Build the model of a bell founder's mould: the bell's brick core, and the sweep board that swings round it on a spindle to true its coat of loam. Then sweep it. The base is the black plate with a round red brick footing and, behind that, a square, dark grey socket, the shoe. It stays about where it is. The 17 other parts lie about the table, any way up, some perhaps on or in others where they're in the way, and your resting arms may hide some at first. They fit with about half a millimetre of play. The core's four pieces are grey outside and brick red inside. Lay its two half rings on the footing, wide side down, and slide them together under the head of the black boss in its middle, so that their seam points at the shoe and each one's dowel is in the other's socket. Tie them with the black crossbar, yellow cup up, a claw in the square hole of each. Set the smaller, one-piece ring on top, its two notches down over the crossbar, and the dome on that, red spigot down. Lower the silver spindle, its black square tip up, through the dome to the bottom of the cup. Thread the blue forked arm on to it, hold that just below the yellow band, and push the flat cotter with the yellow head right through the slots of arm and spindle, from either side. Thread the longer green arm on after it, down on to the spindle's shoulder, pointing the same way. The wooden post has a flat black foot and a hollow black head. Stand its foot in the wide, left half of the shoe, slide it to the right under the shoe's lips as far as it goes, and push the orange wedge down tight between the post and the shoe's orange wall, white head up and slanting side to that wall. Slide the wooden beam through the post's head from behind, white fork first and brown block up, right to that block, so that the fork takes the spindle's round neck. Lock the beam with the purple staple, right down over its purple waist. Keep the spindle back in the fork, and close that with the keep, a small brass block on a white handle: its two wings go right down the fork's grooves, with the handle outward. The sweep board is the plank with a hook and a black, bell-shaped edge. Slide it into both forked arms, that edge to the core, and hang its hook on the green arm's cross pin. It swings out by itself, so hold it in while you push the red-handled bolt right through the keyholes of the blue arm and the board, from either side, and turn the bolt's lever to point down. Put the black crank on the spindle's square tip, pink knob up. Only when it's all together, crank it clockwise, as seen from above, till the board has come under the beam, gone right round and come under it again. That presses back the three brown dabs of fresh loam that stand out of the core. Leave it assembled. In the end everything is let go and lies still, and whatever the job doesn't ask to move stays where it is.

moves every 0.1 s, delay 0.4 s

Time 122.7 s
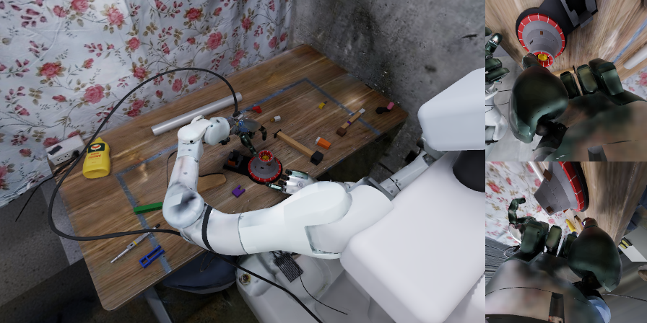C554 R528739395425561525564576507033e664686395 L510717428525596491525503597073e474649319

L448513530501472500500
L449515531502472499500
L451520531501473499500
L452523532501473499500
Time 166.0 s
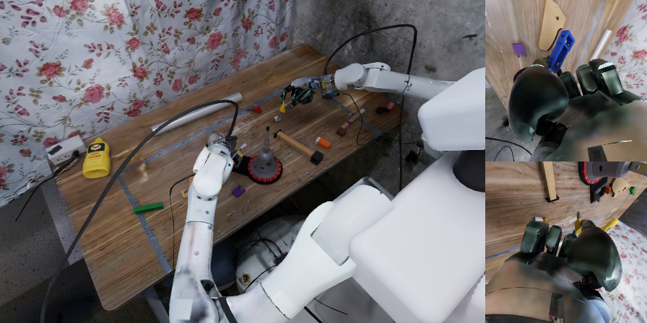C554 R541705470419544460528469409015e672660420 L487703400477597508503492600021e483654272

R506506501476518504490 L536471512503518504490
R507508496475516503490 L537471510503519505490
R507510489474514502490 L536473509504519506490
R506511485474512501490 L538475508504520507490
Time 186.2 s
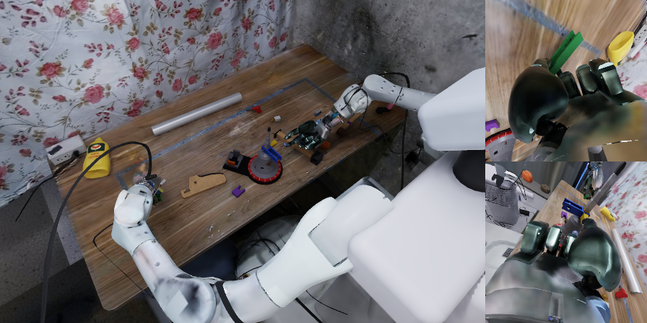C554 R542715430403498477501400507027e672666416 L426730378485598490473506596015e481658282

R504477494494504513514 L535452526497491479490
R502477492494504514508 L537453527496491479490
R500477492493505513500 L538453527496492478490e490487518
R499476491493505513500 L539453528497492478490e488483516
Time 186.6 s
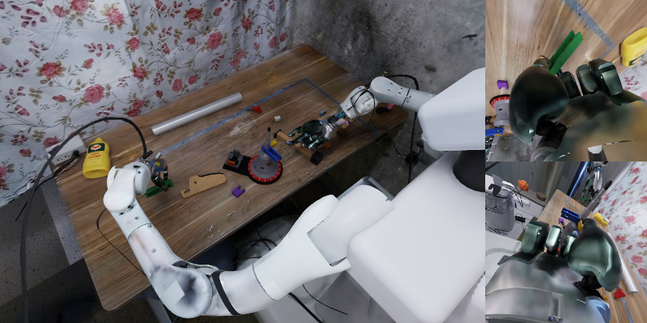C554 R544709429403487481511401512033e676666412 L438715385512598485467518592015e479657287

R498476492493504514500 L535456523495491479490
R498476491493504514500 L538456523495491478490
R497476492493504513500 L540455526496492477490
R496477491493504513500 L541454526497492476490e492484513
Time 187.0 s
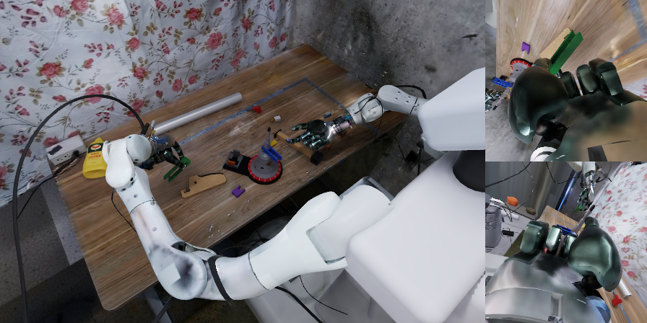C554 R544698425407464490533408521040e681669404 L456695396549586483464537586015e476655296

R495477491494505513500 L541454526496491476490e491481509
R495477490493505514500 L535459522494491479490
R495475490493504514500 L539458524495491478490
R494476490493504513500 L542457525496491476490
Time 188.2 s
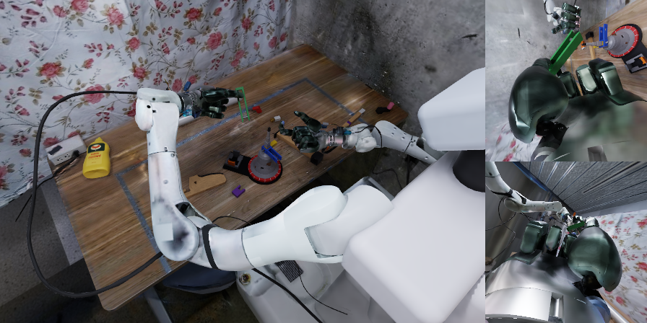C554 R537668415441422520579448531040e675685380 L504647424600503505495575565015e474651312

R494489499499501503500 L508496504499498495490
R496494500 L503499502499498498490
R498497500 L503500500
Le494493492
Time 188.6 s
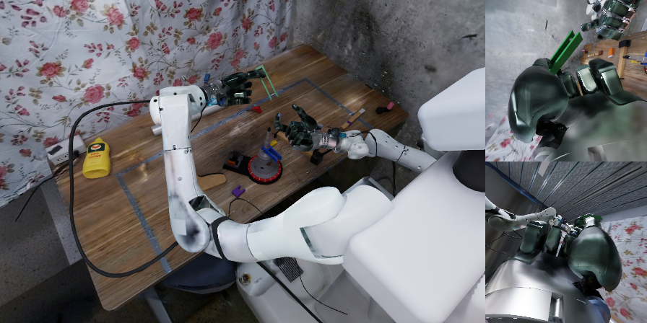C554 R534659413451417526586460531040e670689375 L517637429597480512508577563015e478658318

Le494492492
L496503502
L497501501
L498500501
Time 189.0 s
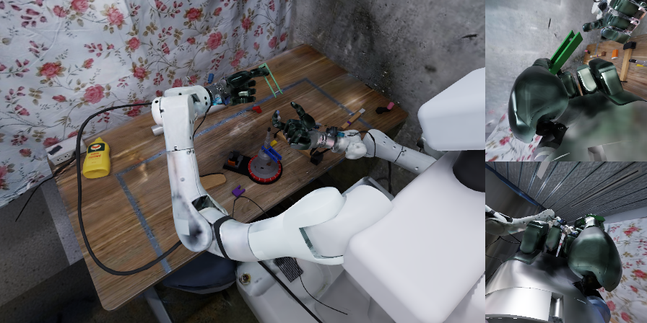C554 R533658413452416527587461531040e668690375 L519636429597477513510577563015e479659319

hold
hold
hold
hold
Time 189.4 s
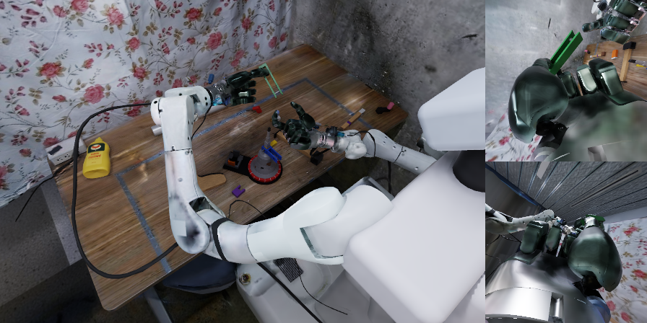C554 R533658413452416527587461531040e668690375 L518637430597478514509578562015e478658317

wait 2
R497493503
R493487505500500499500
R490480506
R488478507
R490481506
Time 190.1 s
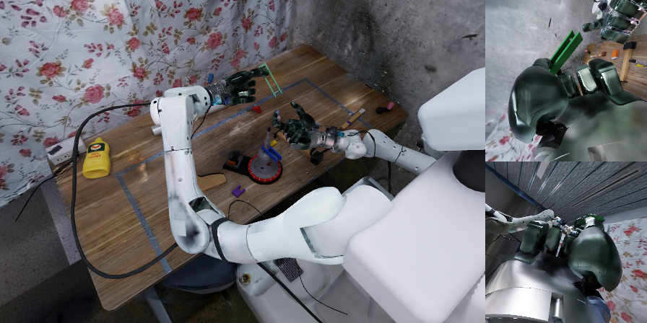C554 R532656414452417527586460531040e667690376 L518637430597478514508578562015e478658317

R492485503
R494490501
R495492501
R497497500
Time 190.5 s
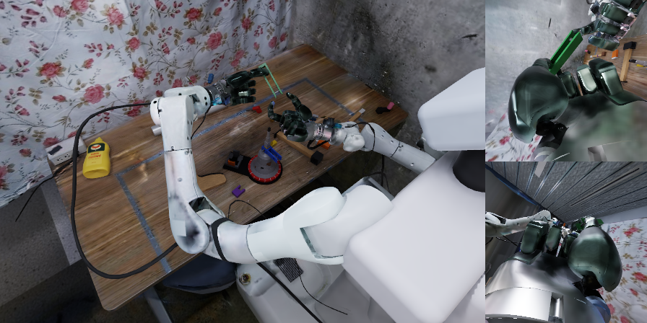C554 R528649417452417527586460531040e664691378 L518637430597478514508578562015e478658317

hold
R500501499500500500460
R500501499500500500460
R500500499500500500483
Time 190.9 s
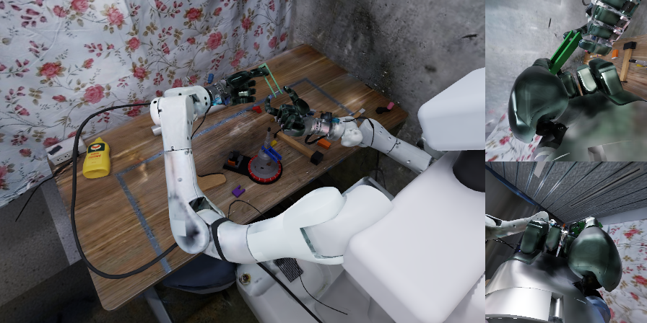C554 R527646418452417527586460531040e663691380 L518637430597478514508578562015e478658317

R500500499499500500482
R500500499499500500482
hold
hold
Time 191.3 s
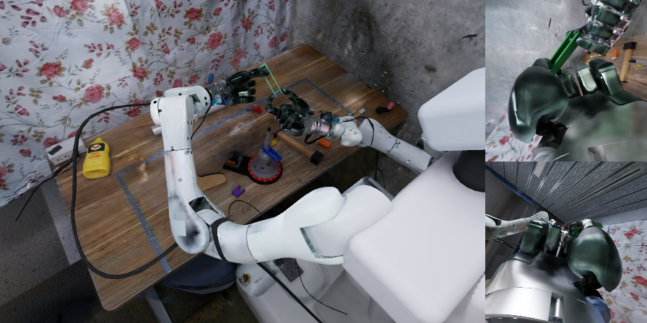C554 R527646418452417527586460531021e663691380 L518637430597478514509578562015e478658317

hold
hold
L500500500500500499524
L500500500500500499524
L500500500500500500518
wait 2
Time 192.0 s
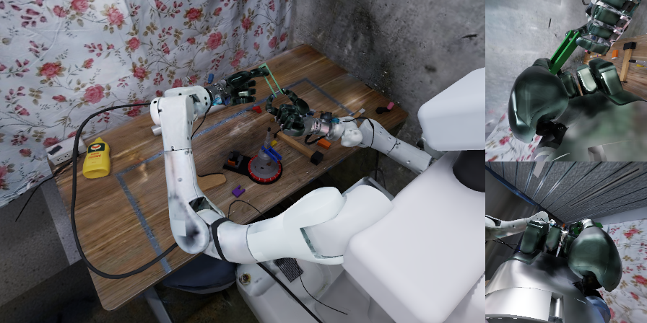C554 R527646418452417527586460531021e663692380 L518637430597478514509578562016e478658317

hold
hold
L491503498
L481505497
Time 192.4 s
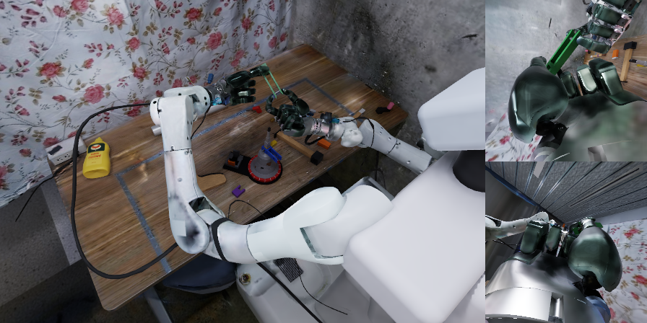C554 R527646417452417527586460531021e663692379 L518636430597478513509577563033e477657316

L466508497
L459509496e485475483
R500497500 L472506498e488479486
R501494500 L487504500
R503495498495499501490
R505498496490498501490
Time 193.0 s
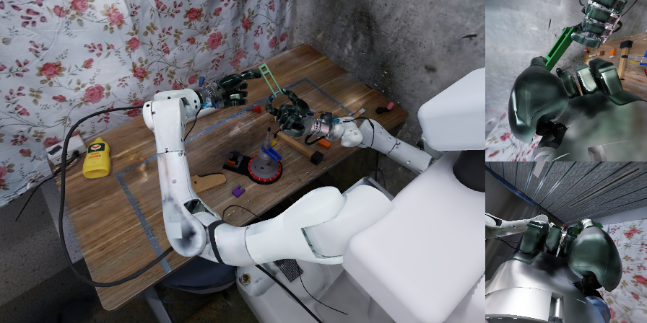C554 R526646417452417527586460531022e663692379 L506639428597478513509577563033e475653313

R508515490482495502490
R510528486477493503490
R510543484474492502490 Le497493495
R511549484473493502490 Le496492495
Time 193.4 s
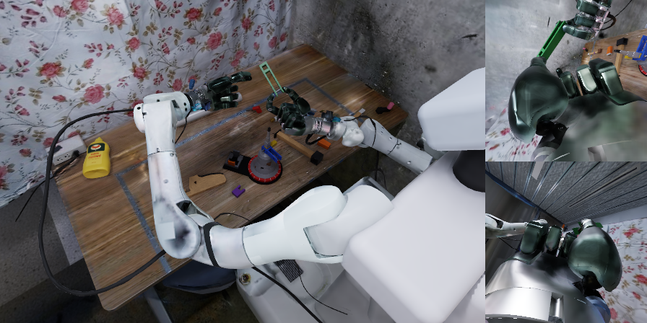C554 R528645417452419532586463535022e664691377 L505640428597478514509578562033e473650311

R511556484474493502490 L499502500
R510560484474493502490
R507556488480494501490
R505549490486496500490
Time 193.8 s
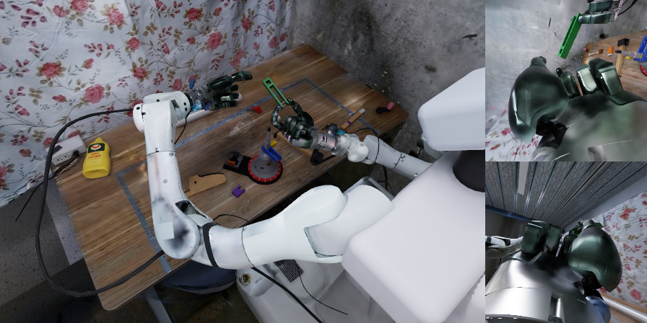C554 R532657412451431554583483553022e667691369 L505640428597478514509578562033e473649311

R502534496492498500490
R500523498496499500490
R500512499
R500508499 Le497494497
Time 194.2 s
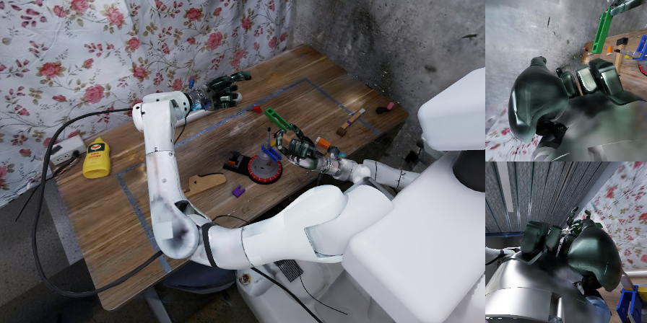C554 R536677407448447567579501562022e669690364 L505639428597478514509578562033e472648310

R500503500 Le497494497
hold
hold
hold
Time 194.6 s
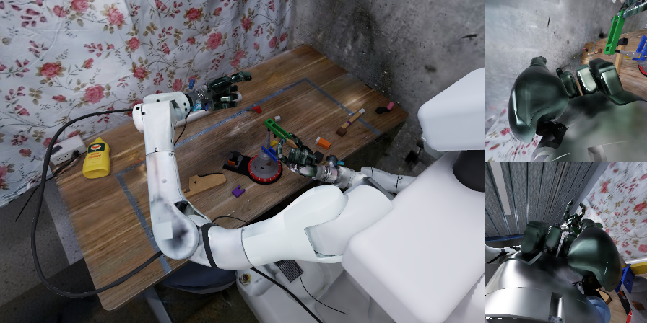C554 R536683406448449568578504562022e667691364 L505639428597478513509577563033e472648310

hold
hold
hold
hold
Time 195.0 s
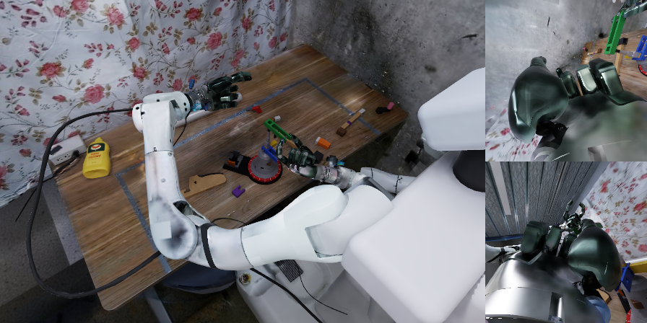C554 R536684406448449568578504562022e667691364 L505640428597479514508578562033e472647309

hold
R501500500
R500506500
R500511500
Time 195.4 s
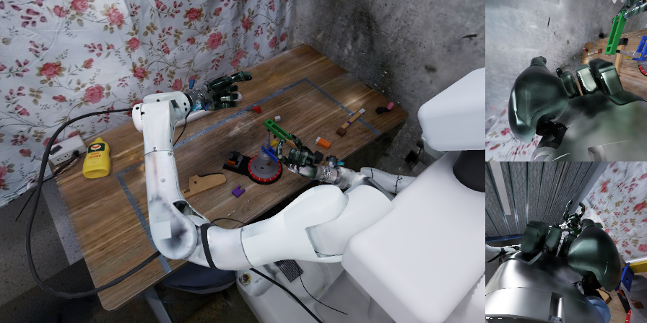C554 R536684406448449568578504562022e667691364 L505640428597478514509578562033e472647309

R499514500
R500508500
R500506500
R500506500
R499506500
R499504500
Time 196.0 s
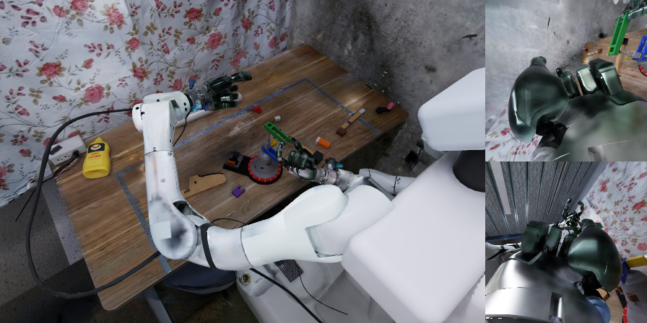C554 R536688406448449568578504562022e666691365 L505640428597478514509578562033e472647309

R500503500
R500505500
R499506500
R499504500
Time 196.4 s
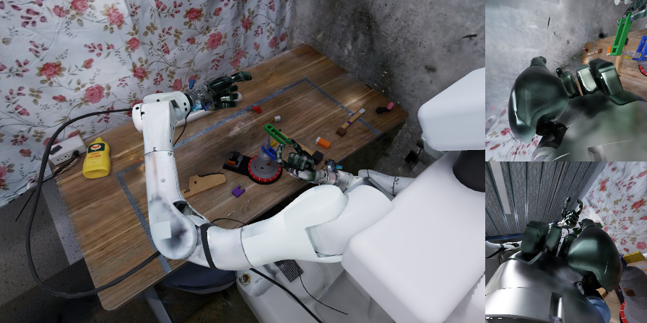C554 R536689406448449568578504562022e665692365 L505640428597478514509578562033e472647309

R500503500
hold
hold
hold
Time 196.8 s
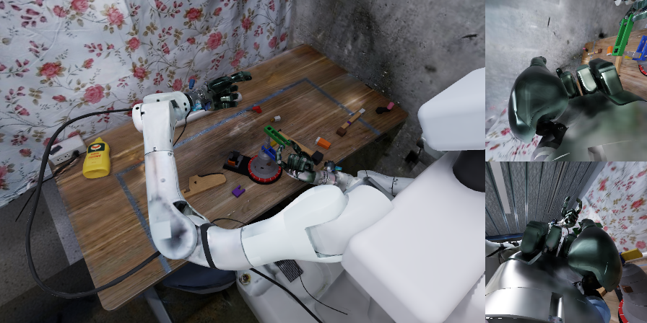C554 R536691406448449568578504562022e664692365 L505640428597478514509578562033e472647309

hold
hold
R500500499499501500490
R500506499
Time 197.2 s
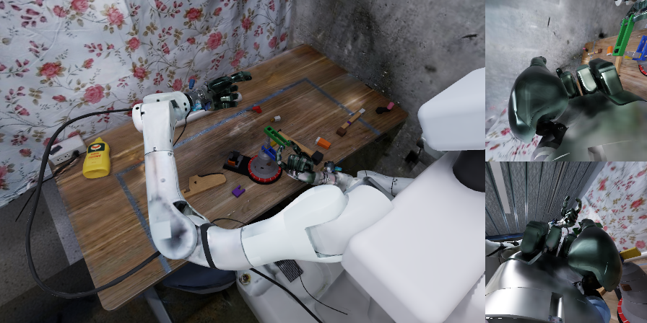C554 R536692406448449568578504562022e664692365 L505640428597478514509578562033e472647309

R500511499
R499512501
R499509501
R500507500
R500506500
R500506500
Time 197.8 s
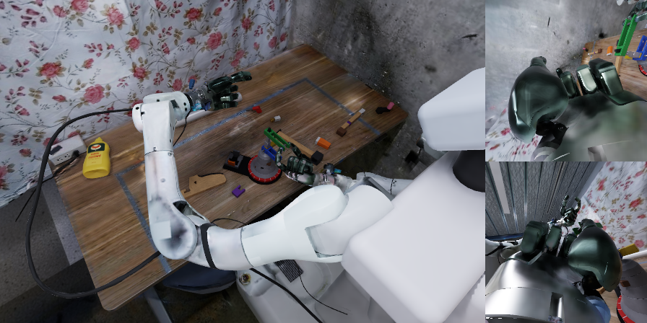C554 R536695406448450569579504562022e663693365 L505640428597478514509578562033e472647309

R499505500
R499507500
R500508500
R500509501
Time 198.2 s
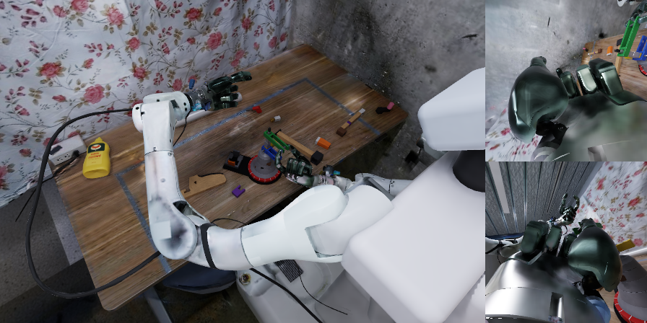C554 R536697406448450569579504562022e661693366 L505640428597478514509578562033e472647309

R500509501
R499508500
R499506500
R500505500
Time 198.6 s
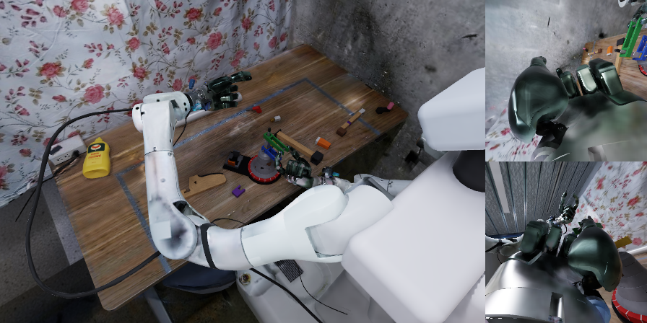C554 R536700406448450569579504562022e660694367 L505640428597478514509578562033e472647309

R500506500
R500505500
R499503500
R500502500
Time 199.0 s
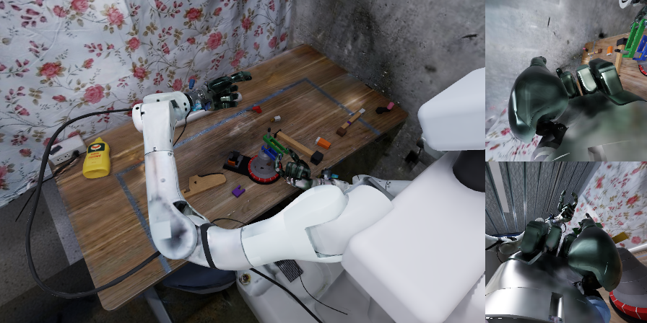C554 R536702406448450569579504562022e659694367 L505640428597478514509578562033e472647309

hold
hold
hold
hold
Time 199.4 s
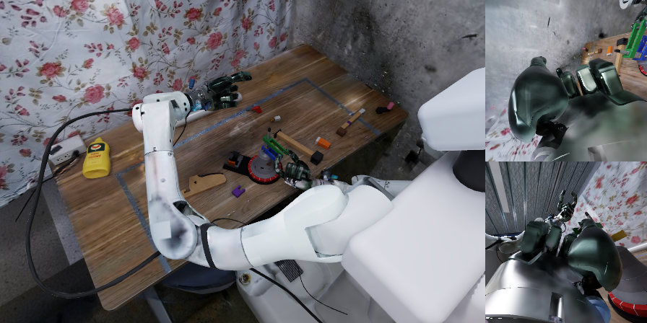C554 R536703406448450569579504562022e658694368 L505640428597478514509578562033e472647309

hold
R500501500500500500517
R500501500500500500517
R499501500500500500514
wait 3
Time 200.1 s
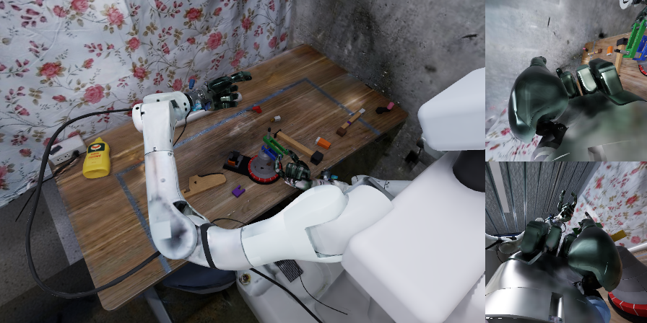C554 R536704406448450569579504562031e658694368 L505640428597478514509578562033e472647309

hold
R504503495
R509508489
R514515481
R518519476
R514499481
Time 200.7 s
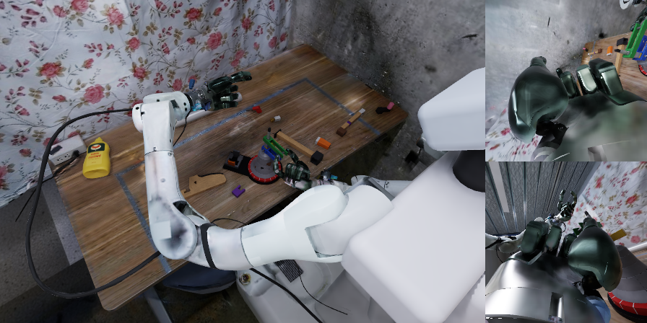C554 R537704405449449569579504562032e658694367 L505640428597478514509578562033e472647309

R508477488500499499500
R504461483507497496500
R503458475512495493500
R501469469518493490506
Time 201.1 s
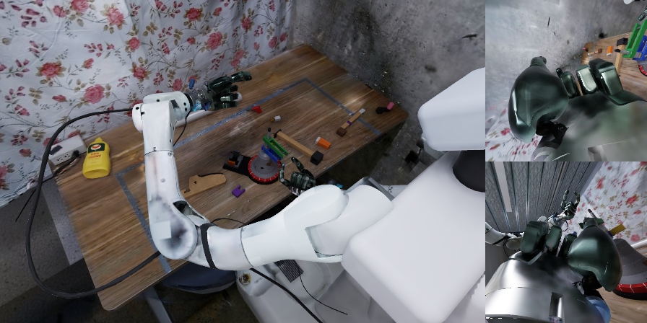C554 R542708398448450569578504562032e662693364 L505640428597478514509578562033e472647309

R499480467523492487506
R499497473526492485500
R501505477526492486500
R503514486527493487500
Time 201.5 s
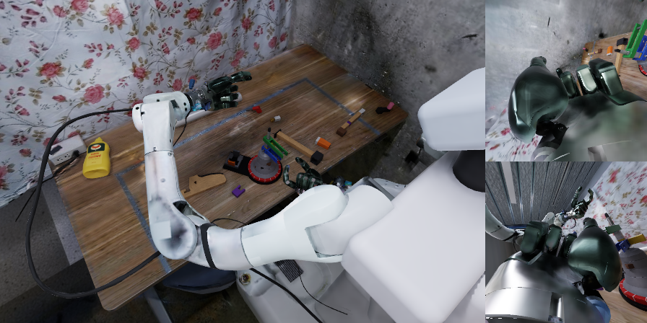C554 R542695386436445554572482567036e674687361 L505640428597478514509578562033e472647309

R504518489527493487500
R507522497527494487500
R509524502527494488500
R511525509528494488500
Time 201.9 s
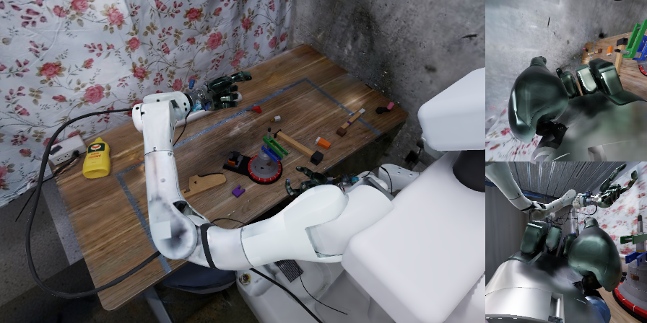C554 R542698377421445528559448562037e682682364 L505640428597478514509578562034e472647309

R512525513528494488500
R513523520529494490500
R514522524529494491500
R514519531529494491500
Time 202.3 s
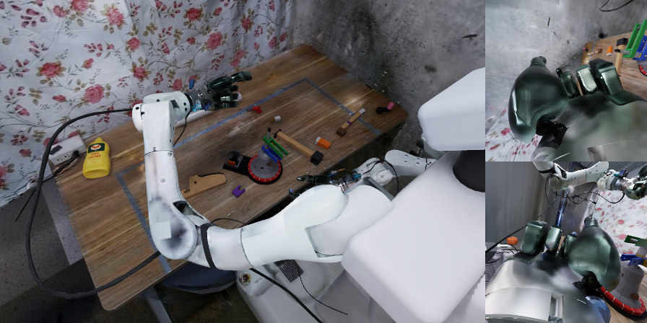C554 R545709377411455500541418541037e687677372 L505640428597478514509578562034e472647309

R514517534529494491500
R513513539530495493500
R512509541530494494500
R512504543529494494500
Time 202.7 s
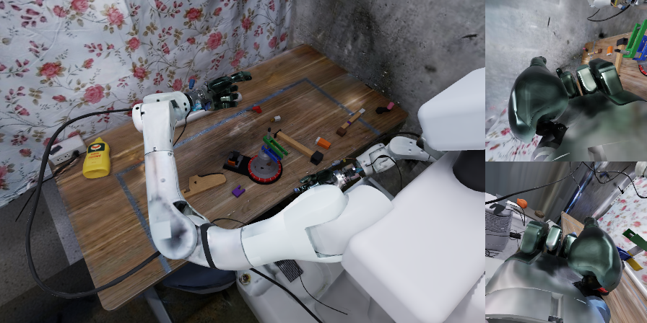C554 R551720385406474477525404507037e691671381 L505640428597478514509578562034e472647309

R511501546530494494500
R509496547530494495500
R507493546530493496500
R505487546530492497500
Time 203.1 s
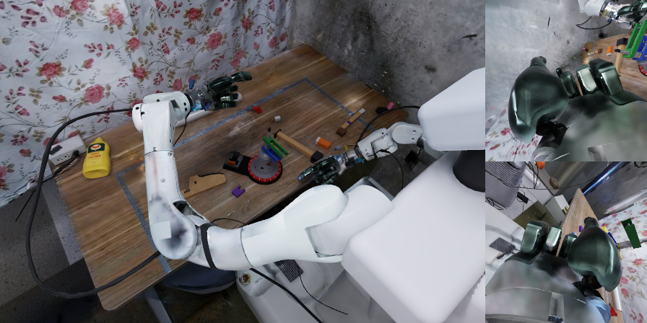C554 R557726401407497462517407468037e693664390 L505640428597478514509578562034e472647309

R504483545529492497500
R501479542529491498500
R500476541529490498500
R498473537529490499500e500490506
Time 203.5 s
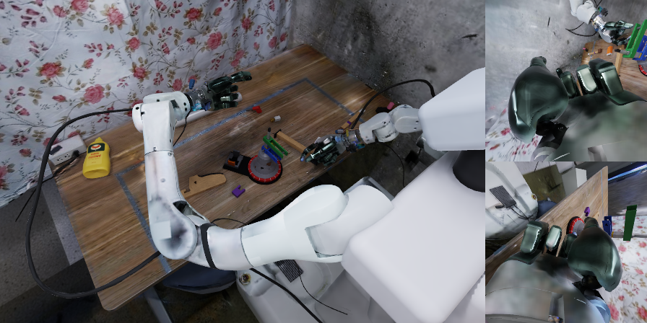C554 R560724421412521457516428433037e694655398 L505640428597478514509578562034e472647309

R496470535529490499500e501496502
R493468528527489500500
R491465526528488500500
R491466521528487500500
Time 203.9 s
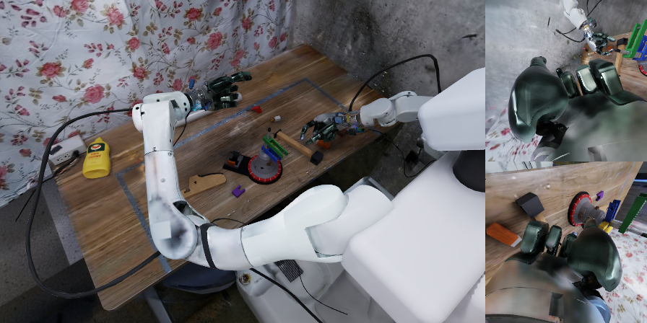C554 R561714440420544460527466410037e694646404 L505640428597478514509578562034e472647309

R491467518527486499500e500500500
R491468512526486499500e500506498
R489467510526486501500
R489470503526484500500
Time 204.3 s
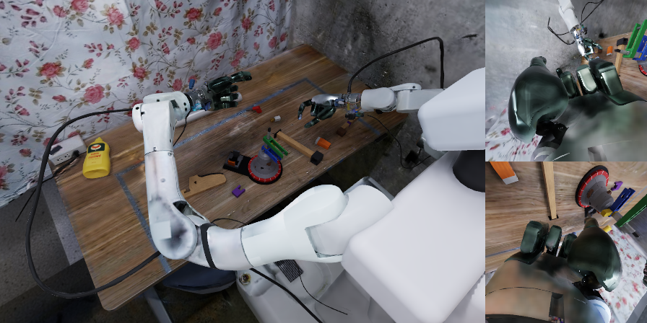C554 R558702449425557466541499409037e694644406 L505640428597478514509578562034e472647309

R491473501525484499500
R491477496525483499500e499506500
R492479493525482498500e498510499
R493485488523482498500
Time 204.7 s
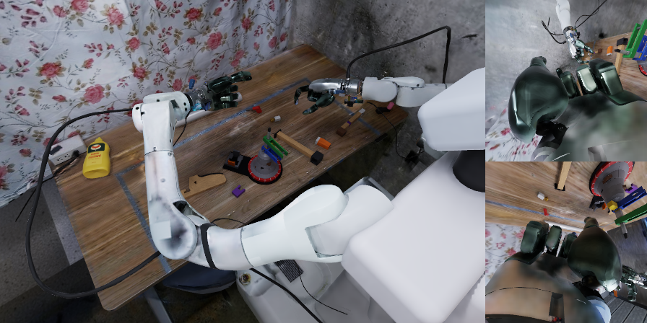C554 R553689453433571477561534429037e694643406 L505640428597478514509578562034e472647309

R495488487523481498500
R498494487523481497500
R501498486523481496500e496506503
R504505485523480494500e496511502
